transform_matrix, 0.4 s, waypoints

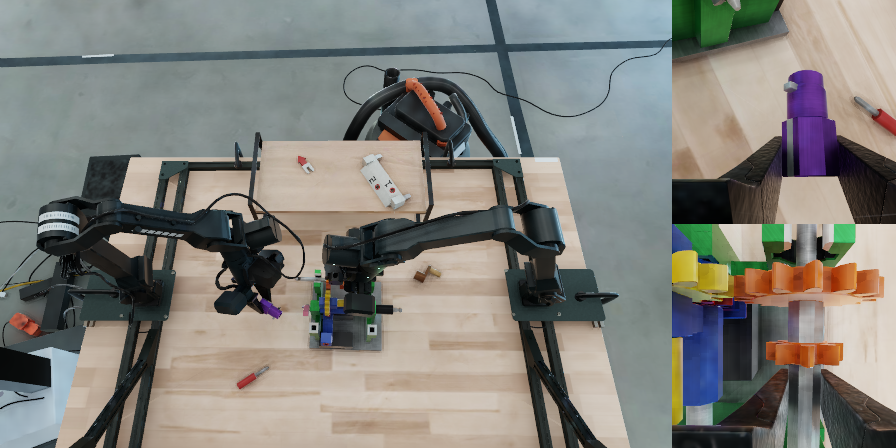R 9 -23 103, 3 29 -96, 100 -4 1, 16. L -42 174 88, -55 -30 -78, -81 43 40, 27. Camera -295 -10 1042, 43 2 -90, 0 -100 -2
right matrix: 0.037 0.999 0.025 0.009 0.955 -0.043 0.295 -0.023 0.296 0.013 -0.955 0.103; gripper: 0.016
left matrix: -0.212 -0.810 -0.547 -0.042 -0.852 0.427 -0.302 0.174 0.478 0.403 -0.781 0.088; gripper: 0.027

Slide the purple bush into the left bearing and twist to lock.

right gripper: 0.000
left matrix: 0.148 -0.843 -0.517 -0.019 -0.904 0.097 -0.416 0.166 0.400 0.529 -0.748 0.093; gripper: 0.015
